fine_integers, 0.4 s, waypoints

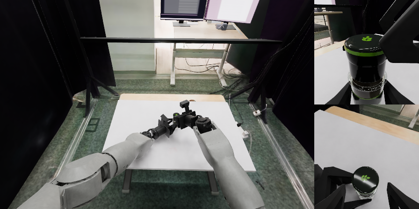R 734 -56 123, 75 41 -52, 48 -88 0, 55. L 752 -41 51, 59 -80 -3, -80 -59 0, 41. Base. Camera 159 59 782, 71 1 -70, 1 -100 0
73449,-5562,12299,-24695,-6256,-13849,5474,75225,-4055,5116,16868,-8537,16428,4149,0,0,0

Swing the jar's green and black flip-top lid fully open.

75314,-4349,11316,-24528,-5954,-14288,5644,74880,-4020,4549,17063,-8717,16172,3329,-16,0,0
